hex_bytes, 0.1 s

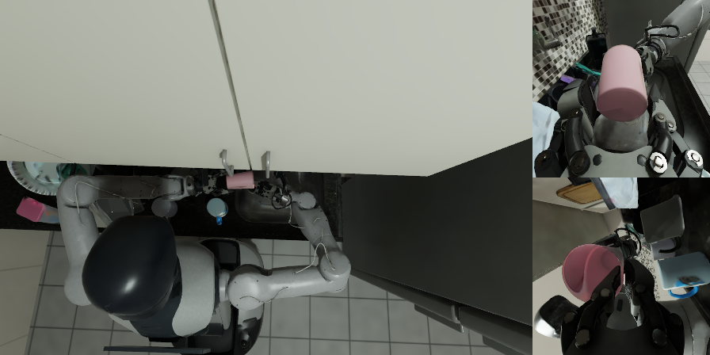R -71 1106 219, -92 -4 38, -15 95 -26, 5. L -143 1062 217, 99 0 11, 11 8 -99, 63. Camera 1424, 0 98 22, 100 0 0

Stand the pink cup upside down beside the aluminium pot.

800800800800800800BFB800800800800800800D18
